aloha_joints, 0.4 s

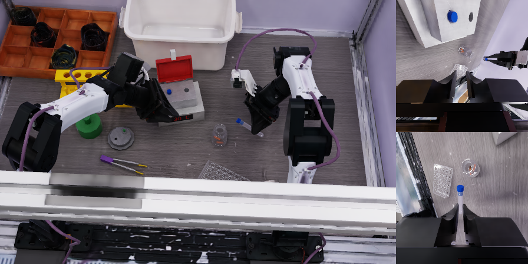R joints 1 113 93 -85 -37 -74, 304 -218 118, -22 60 -77, 89 -19 -41, 10. L joints -28 101 69 -21 27 -57, 324 14 133, 26 -66 -70, 23 -66 71, 25. Camera -391 -88 1284, 50 2 -87, 5 -100 0
[-0.494, 1.755, 1.208, -0.366, 0.477, -0.999, 0.29, 0.026, 1.975, 1.616, -1.475, -0.643, -1.293, 0.12]

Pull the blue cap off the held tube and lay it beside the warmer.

[-0.496, 1.749, 1.215, -0.366, 0.512, -1.017, 0.30, 0.265, 2.203, 1.748, -1.375, -1.019, -0.969, 0.00]
